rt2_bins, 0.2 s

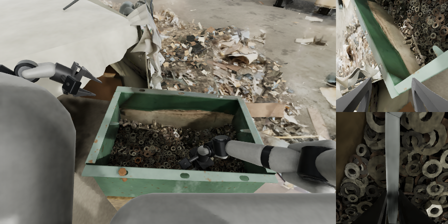R 419 -71 37, -9 13 -99, 87 49 -1, 13. L 544 326 415, 26 -68 -69, -53 50 -69, 49. Base. Camera 63 58 786, 69 1 -72, 0 -100 -1

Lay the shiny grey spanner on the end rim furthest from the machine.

0 127 130 144 130 128 135 255 128 128 128 128 128 128 112 128 128 128
